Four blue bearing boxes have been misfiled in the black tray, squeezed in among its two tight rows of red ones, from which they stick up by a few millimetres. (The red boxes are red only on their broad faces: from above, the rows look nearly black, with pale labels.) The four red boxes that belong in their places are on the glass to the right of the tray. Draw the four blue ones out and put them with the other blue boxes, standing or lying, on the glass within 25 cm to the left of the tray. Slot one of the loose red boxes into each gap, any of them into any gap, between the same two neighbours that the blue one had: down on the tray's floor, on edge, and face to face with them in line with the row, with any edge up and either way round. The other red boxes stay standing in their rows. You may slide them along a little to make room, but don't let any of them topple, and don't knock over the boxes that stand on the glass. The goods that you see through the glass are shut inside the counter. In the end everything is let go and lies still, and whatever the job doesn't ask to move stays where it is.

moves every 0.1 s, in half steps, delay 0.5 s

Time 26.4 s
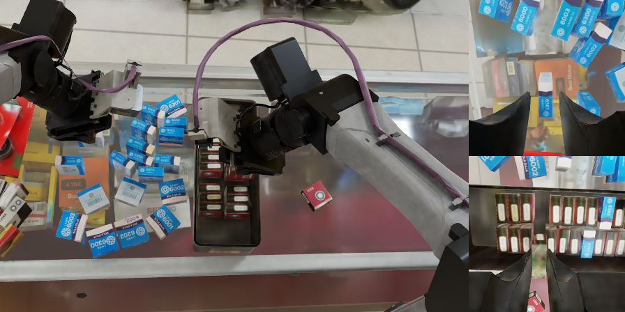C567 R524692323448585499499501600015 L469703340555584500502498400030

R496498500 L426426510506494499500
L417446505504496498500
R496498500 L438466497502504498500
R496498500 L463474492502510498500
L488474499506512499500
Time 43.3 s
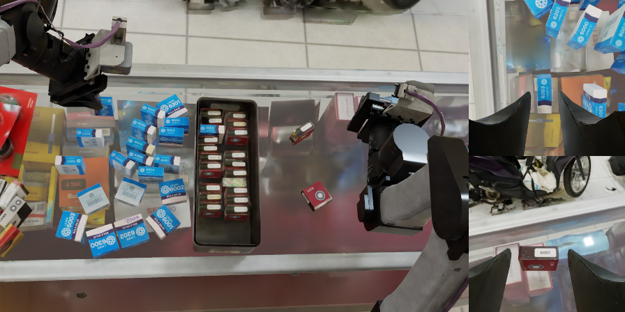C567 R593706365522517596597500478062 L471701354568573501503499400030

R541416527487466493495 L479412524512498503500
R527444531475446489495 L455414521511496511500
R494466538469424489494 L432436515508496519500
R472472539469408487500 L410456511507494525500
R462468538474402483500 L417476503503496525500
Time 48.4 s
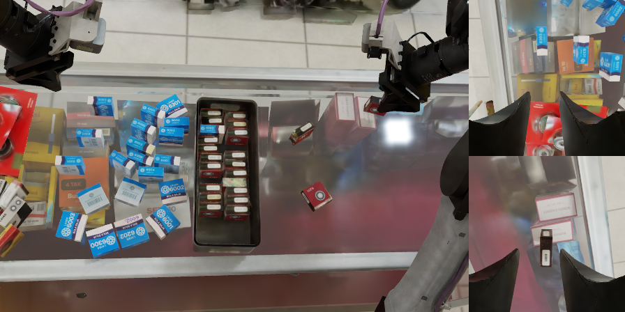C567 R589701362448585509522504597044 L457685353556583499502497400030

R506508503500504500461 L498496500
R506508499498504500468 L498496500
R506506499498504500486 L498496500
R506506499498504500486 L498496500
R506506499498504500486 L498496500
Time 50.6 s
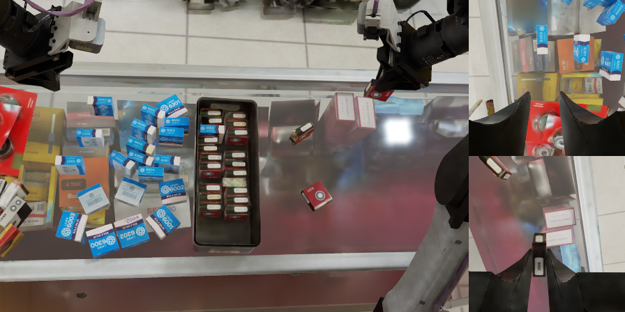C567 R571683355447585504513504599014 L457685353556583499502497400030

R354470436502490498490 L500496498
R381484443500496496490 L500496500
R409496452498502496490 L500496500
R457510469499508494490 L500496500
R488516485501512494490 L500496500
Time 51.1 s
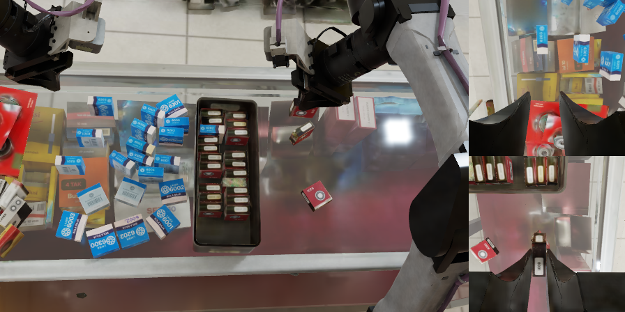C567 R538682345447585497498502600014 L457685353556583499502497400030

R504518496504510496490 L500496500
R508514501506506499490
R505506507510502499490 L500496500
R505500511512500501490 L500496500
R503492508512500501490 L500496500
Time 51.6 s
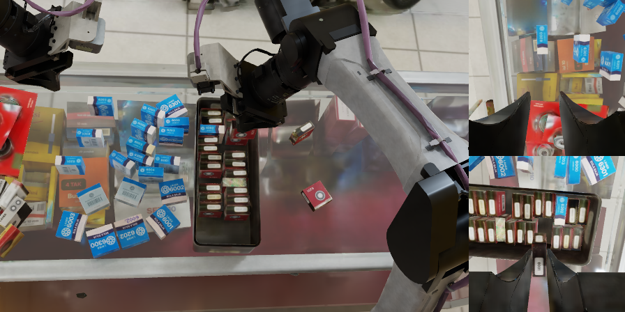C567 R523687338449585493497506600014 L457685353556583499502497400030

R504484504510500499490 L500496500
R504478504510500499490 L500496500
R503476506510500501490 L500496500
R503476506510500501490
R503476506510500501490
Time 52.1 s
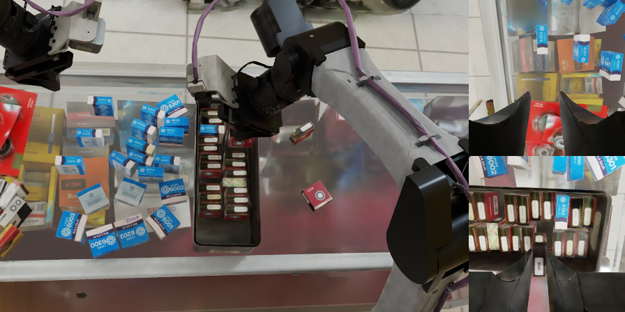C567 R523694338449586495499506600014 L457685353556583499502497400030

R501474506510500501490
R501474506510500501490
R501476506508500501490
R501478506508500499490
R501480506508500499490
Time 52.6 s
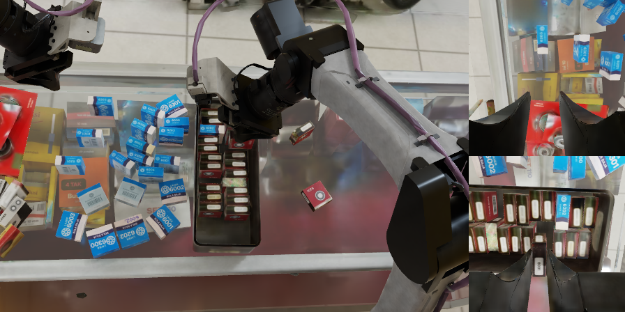C567 R524694338449586495499505600014 L457685353556583500502498400030

R501480506508500499490
R502480504508500501490
R502478504508500501490
R502480504508500501490
R502480504508500501490
R502480504508500501490
R502480504506500501490
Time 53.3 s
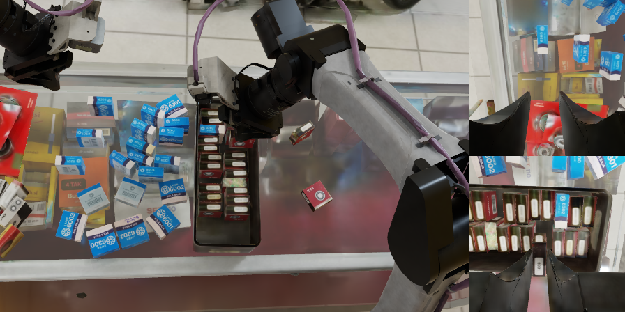C567 R524693338449586496499505600014 L457685353556583500502498400030

R502480504506500501490
R502482504506500501490
R502484504
R502484504
R502484504
R502484504
R502484504
R502484504
R502486504
R500492504
R500496502
hold
R498496502
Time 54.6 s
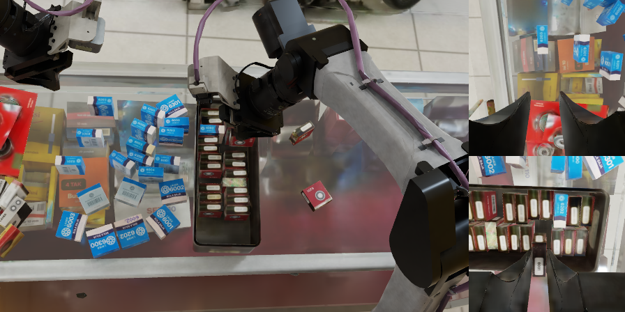C567 R524692339448586497499503600014 L457685353556583500502498400030

R498496502
R498496502
R498496502
R498496502
R498496502
R498496502
R498496502
R500504502498500500490
R500514500496500498490
R500526500492500497490
R500538500488500495490
R501544492488500495490
R501548486490500495490
R499546486494498497490
R500550484496498498490
R499544488498500500490
R499538490500500500490
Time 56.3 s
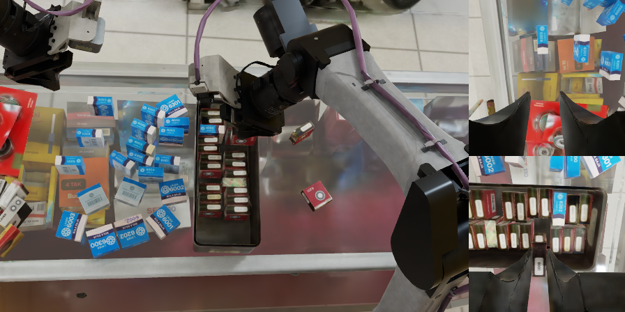C567 R524693339449586497500504600015 L457685353556583500502498400030

R497528492
R497520492498500500490
R497516492498500500514
R499516490496500500509
R499516488496500498507
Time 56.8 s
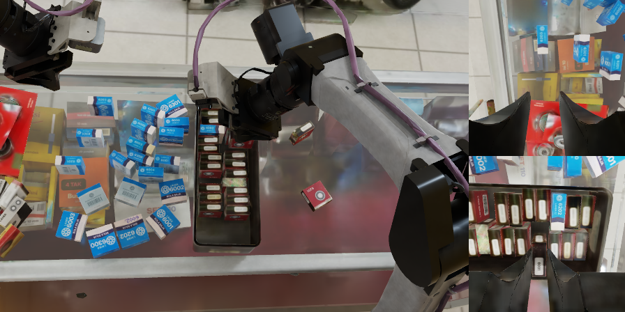C567 R524698340448586499500501600015 L457685353556583500502498400030

R499516486
R499516486
R499516486
R499516486
R499518486
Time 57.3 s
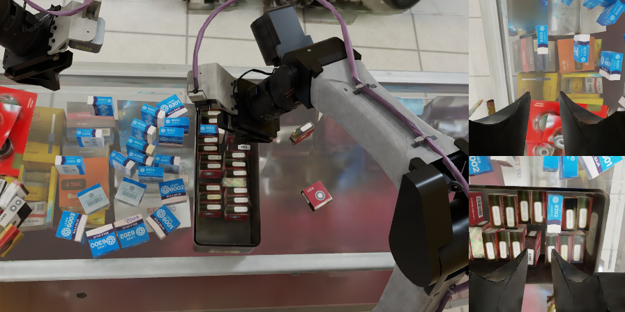C567 R524698340448585500500500600024 L457685353556583500502498400030

R497514488
R492482501502500502500
R487454513508500505500
R484420518511498507500
R481394526515498508500
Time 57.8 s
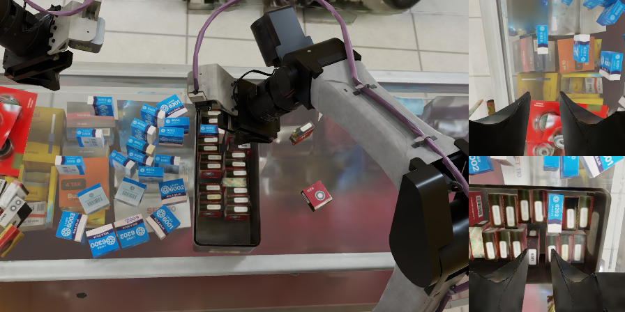C567 R524699340449586500500500600024 L457685353556583500502498400030

R499406510510512503500
R521432492502526498500
R534470485492548495500
R541496492488566497500
R544516501486582499505
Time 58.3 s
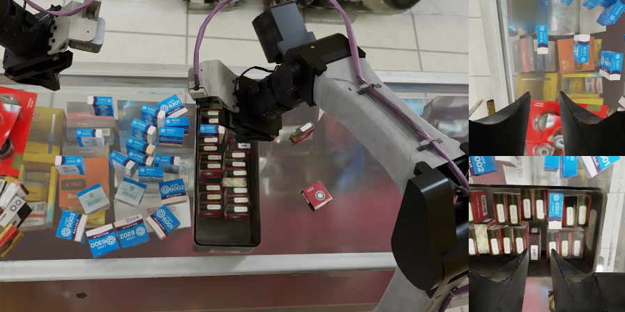C567 R524691341448585502500498600024 L457685353556583500502498400030

R545524509486592499505
R548520517488600499505
R552516520490602501500
R554516520490604501500
R556516520492604501500
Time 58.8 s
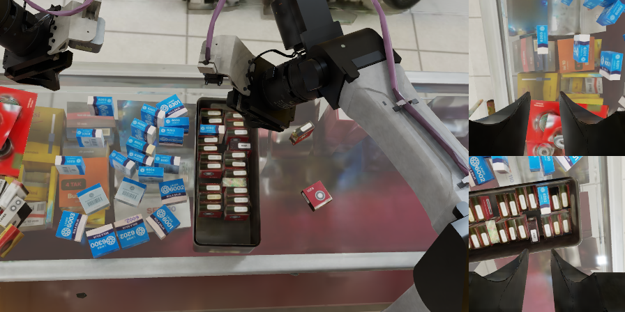C567 R527681340449584518526495596025 L457685353556583500502498400030

R558516524494606501500
R558516524496606502500
R560518524496606500506
R560524524496606498506
R560524524496606498505
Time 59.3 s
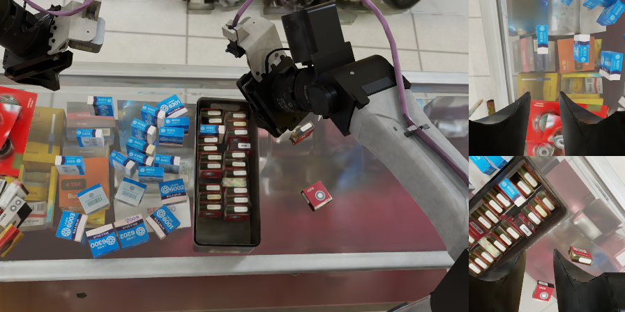C567 R533683343466585541575498566029 L457685353556583500502498400030

R560524526496606498500
R557514534502606498500
R556504538508606499500
R558502538510606497505
R558504538510606497505
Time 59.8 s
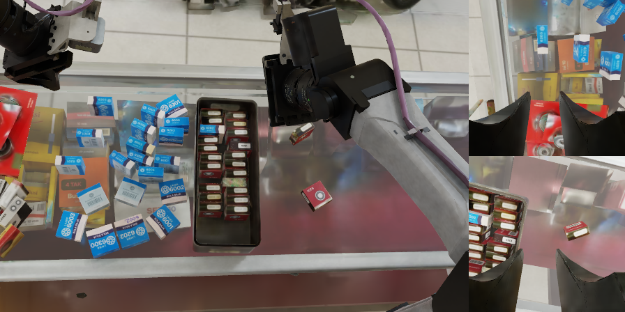C567 R542685345496587550600500510035 L457685353556583500502498400030

R555518528509600493500
R554530518509592493500
R543536509509570493500
R536536506509552493500
R521532510509532495500
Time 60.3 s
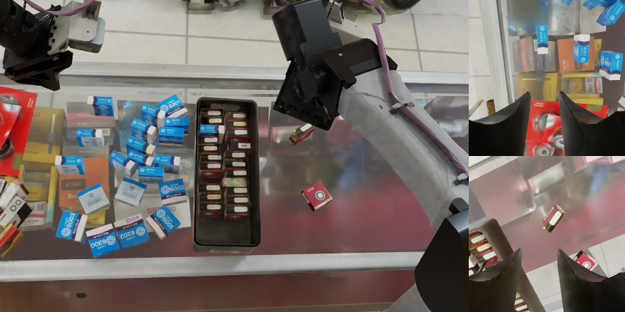C567 R551687347526588539587496450041 L457685353556583500502498400030

R515536510504520496500
R515536506501512494500
R516530502497508492500
R518528500495506491500
R518526500495504491500
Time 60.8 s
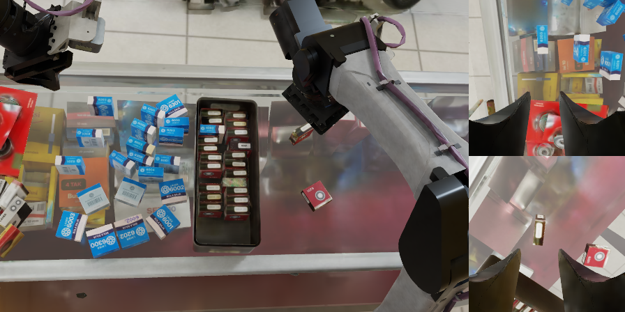C567 R555690348540587529560499420041 L457685353556583500502498400030

R518526500493504491500
R518526500493504491500
R518526500495504491500
R518524500495504491500
R518524500495504491500
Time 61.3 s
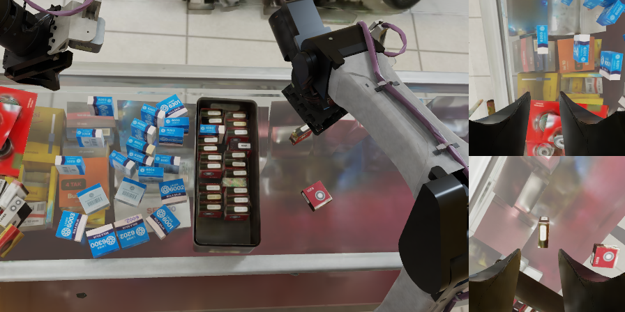C567 R555692348540587530557502418041 L456685353556583500502498400030

R518524502495504491500
R518524502495504491500
R518524500495504491500
R516524502495504491500
R519538496491504489500
R521554490489504489500
R523570488489504489500
R524580486489504489500
R521578492491504489500
R521572494493504489500
R518560500495504491500
R518550502495504491500
R518538504497504492492
R518532502497504492492
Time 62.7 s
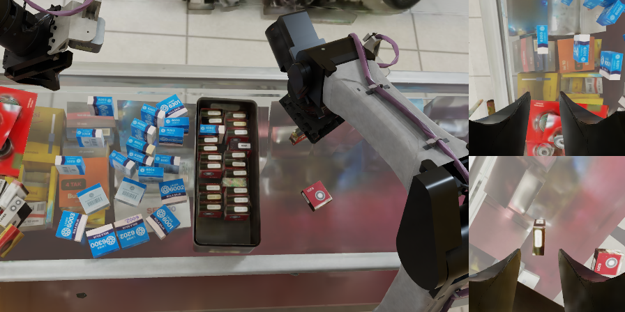C567 R555700347541587528557500418041 L456685353556583500502498400030

R518528498495504491462
R518526498495504491467
R521526496495504491485
R521526496495504491486
R521526496495504491486
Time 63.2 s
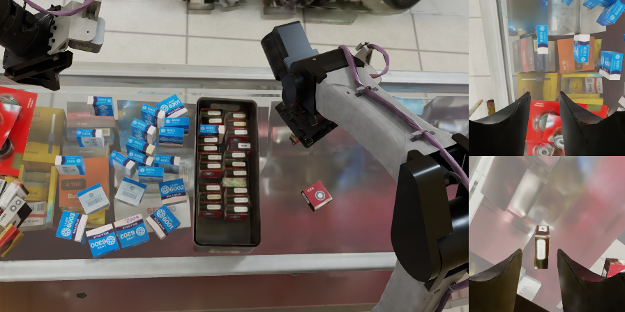C567 R555705348540587529557501418033 L456685353556583500502498400030

R521528496495504491490
R521526496495504491490
R511482511503504494490
R503438528512504499490
R503406530512504499490
R503386532516504500490
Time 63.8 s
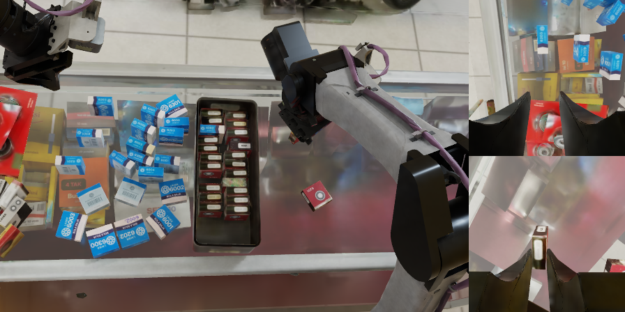C567 R555705349540587529556502417015 L456685353556583500502498400030

R505378525514504499490
R508378521514502499490
R496402498508488499490
R489426475502474498490
R478452459496450496490
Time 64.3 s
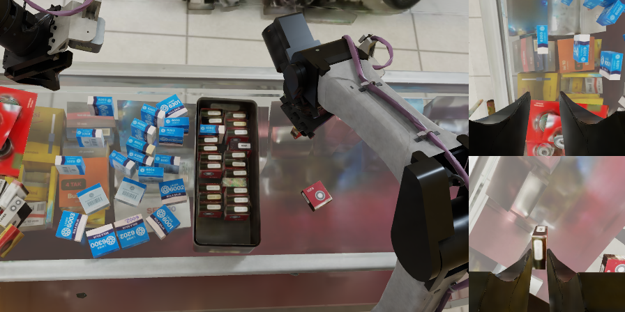C567 R555697350541587529556501417015 L456685353556583500502498400030

R466472456494430495490
R454490459493412493490
R450500462493404491490
R445500466493398491490
R445498466493396489490
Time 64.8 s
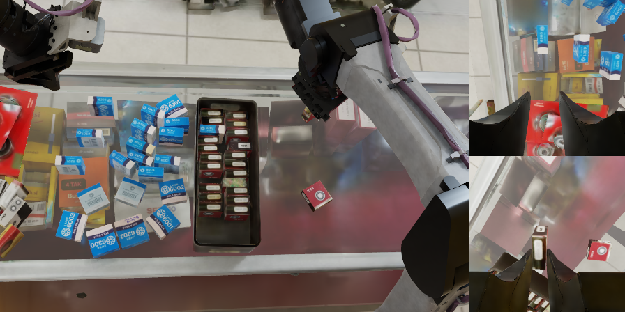C567 R555681348538586534562504421015 L456685353556583500502498400030

R441496468495394489490
R439498465497392492490
R438498463497392492490
R436498463499392494490
R431496465500390496490
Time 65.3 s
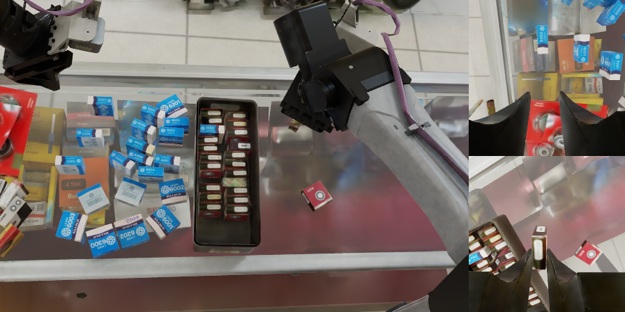C567 R546680342515585550594504465015 L456685353556583500502498400030

R430496462500390496490
R428500460500390498490
R426504460500390500490
R426502460500390500490
R426500460500388502490
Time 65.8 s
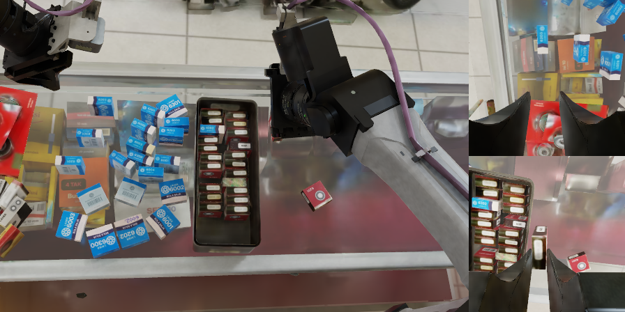C567 R535679337483586548595501531015 L456685353556583500502498400030

R421492465502388504490
R419482469505388509490
R429494464505398511490
R444510462501408510490
R460524464499432510490
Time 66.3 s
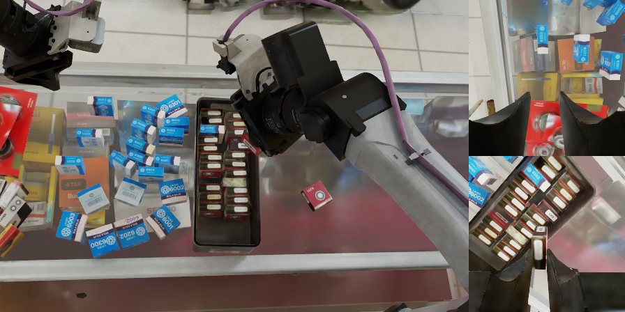C567 R527681330463588529563501577015 L456685353556583500502498400030

R465530472499450510490
R468532480499468510490
R472544483497478506490
R475540493500486504490
R474534501502492504490
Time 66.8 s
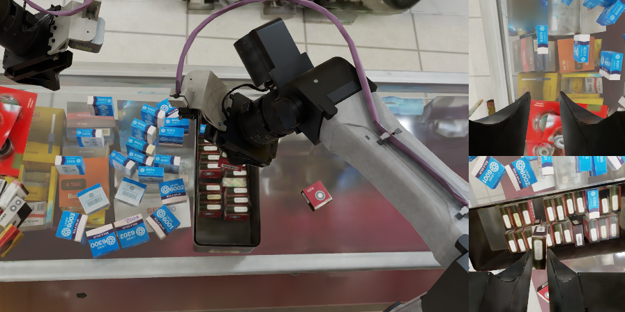C567 R519684323452588502511504599015 L456685353556583500502498400030

R480522500500494504490
R487518493496494502490
R489516487494494499490
R489516489494494499490
R489516489494494499490
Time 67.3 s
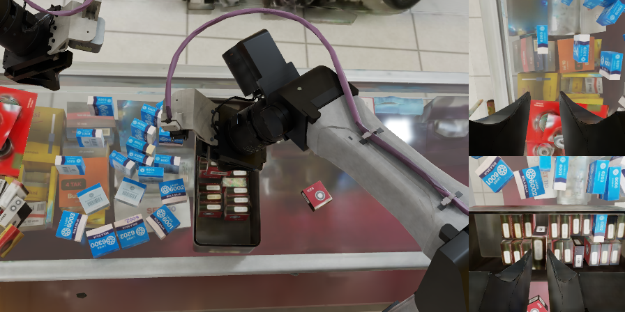C567 R515689324449586502503499600015 L456685353556583500502498400030

R489516489494494499490
R491514489496494500490
R489512489496494500490
R493510491496494500490
R493510493496496502490
R495508493
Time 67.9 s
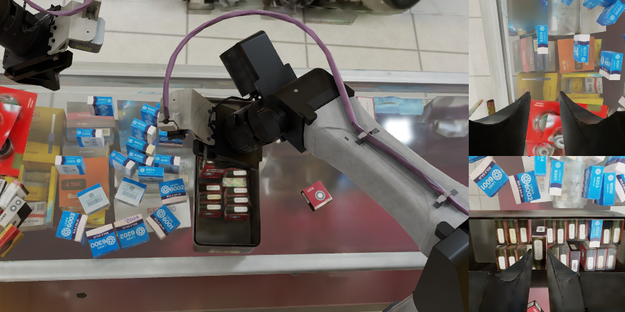C567 R515689325449586502503499600015 L456685353556583500502498400030

R495508493
R495508493
R495508493
R493508493
R495508493
R495506493
R493506493
R493506493
R495506493
R493504493
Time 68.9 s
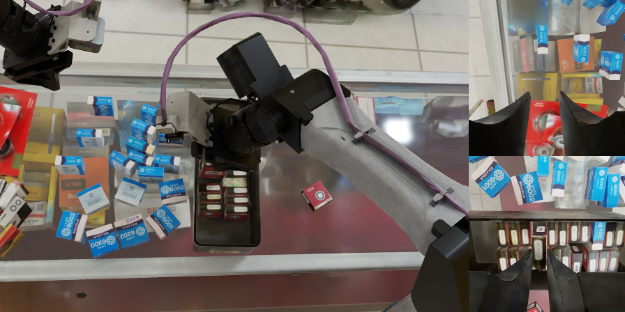C567 R515690324450586501502500600015 L456685353556583500502498400030

R493504493
R492504495
R492504495
R492504495
R492504495
R492504495
R494502495
R496500496
R496500498
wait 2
R492500499
R486500501
R488500501
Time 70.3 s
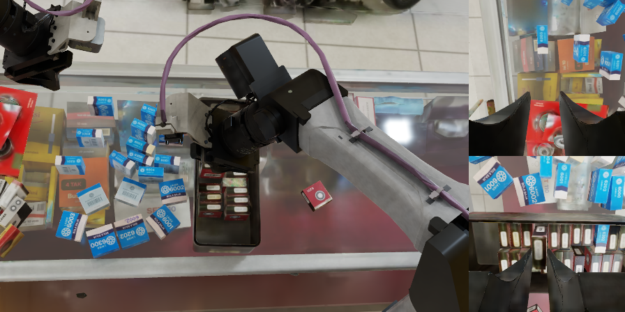C567 R514691323449586499501502600015 L456685353556583500502498400030

R492496503
R493492505
R495490506
R495490506
R495490506
R495490506
R495490506
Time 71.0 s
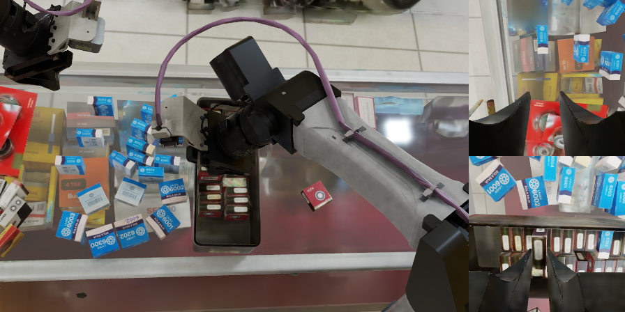C567 R513692323449586498500502600015 L456685353556583500502498400030

R495490506
R495490506
R495490506
R495490506
R495490506
R495498506
R496506504500500500490
R498516504496500498490
R498526502494500495490
R502530496494500495490
R509528491
R511530489
R513538487
R513532487498500500490
R511528489500500500490
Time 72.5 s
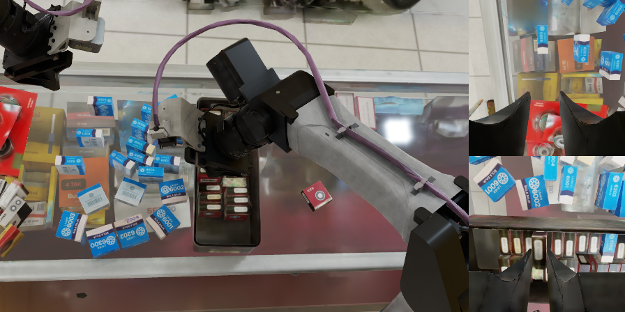C567 R513695323451587496500505600015 L456685353556583500502498400030

R509520493
R509512495500500502490
R509510493500500502514
R509510493498500500509
R509506491498498500507
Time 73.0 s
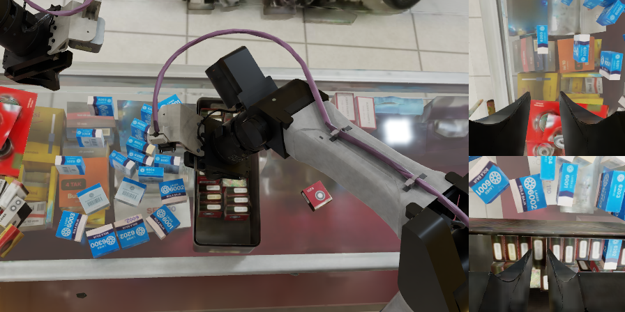C567 R513700323450587498500503600015 L456685353556583500502498400030

R511506491
R511506491
R511506491
R511508491
R511506491
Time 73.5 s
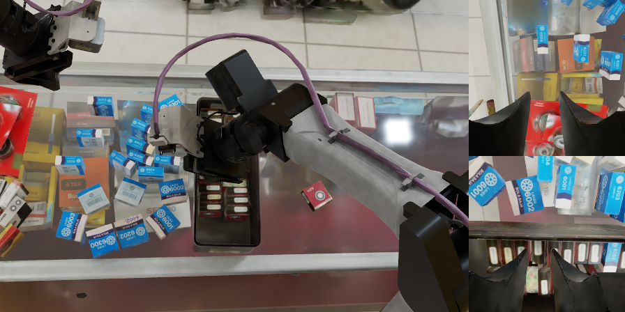C567 R512700324450586499500502600024 L456685353556583500502498400030

R511508491
R502474504504500502500
R492442517509500507500
R487406525515500512500
R483376530519500514500
R507394511512512505500
R529426493504524496500
R550470487498546486506
R559494496494564479506
R566510503490580477507
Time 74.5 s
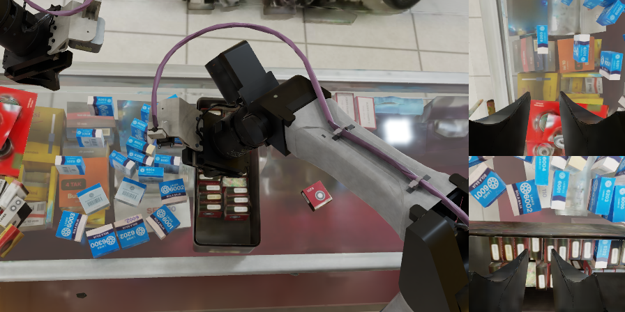C567 R511692326448585501500499600024 L456685353556583500502498400030

R572520506489590475500
R577524510487596474506
R583524513486600476505
R587524511484600476507
R591524510484602478500
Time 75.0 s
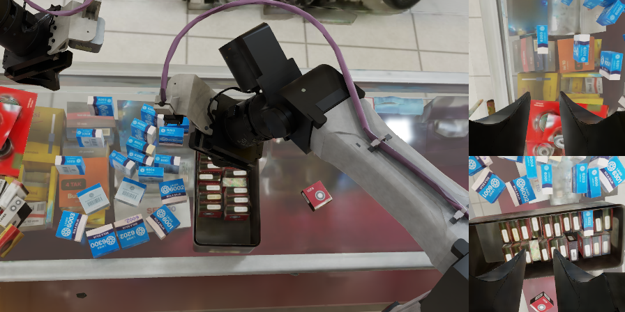C567 R516683325453588512524499597030 L456685353556583500502498400030

R593528510482602478506 L519500492498502500500
R591530510480602480500 L538500486498504500500
R590532508480600482506 L579500474496508498500
R588526509481600486500 L621500463496510498500
R582520505481598490506 L653500458498508496500
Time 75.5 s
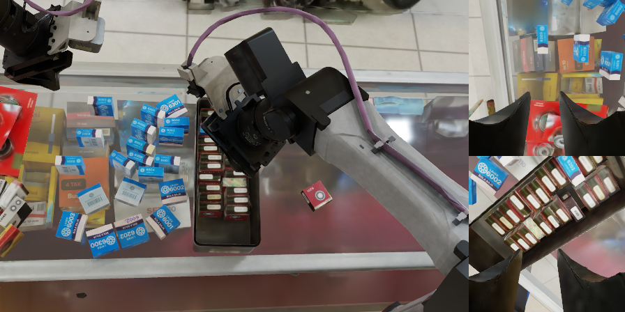C567 R527686325475594523571502570040 L456685353556583500502498400030

R578518500481598494500 L662500455495504493500
R573518498478596496506 L658504456493496493500
R571518494478594500500 L655508462490492495500
R572518490478594502506 L656512468490490495500
R570518485479594504500 L659518479492490497500
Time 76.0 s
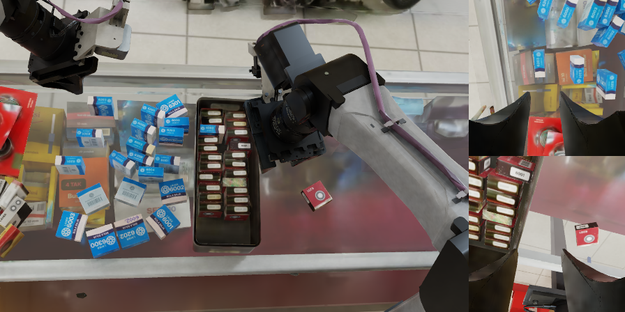C567 R542690325496599515599502517049 L473684351557582498496500400030

R569522475477592508506 L631548480488486503500
R568524469475592509500 L605570479483484506500
R554528466477582510505 L556576486483482508500
R538532464479572510500 L525570497485482508500
R517532472485552508500 L506562501489488505500
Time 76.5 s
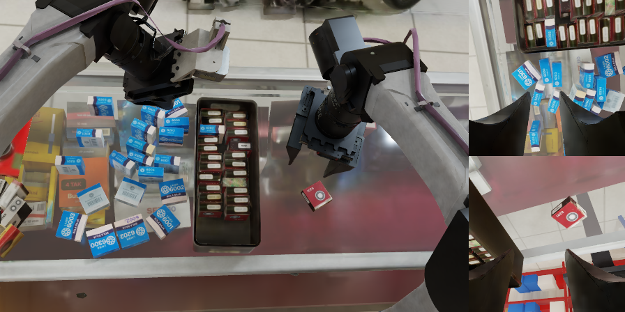C567 R555692325500600503591502458057 L506679345563577500494505400030

R506528485491536505500 L502568498489494505500
R504524498500520500500 L502560496491496505500
R508524499502510496500 L506544497494498503500
R511520493500506496500 L505540494494500503500
R511514487496504496500 L503540494493500505500
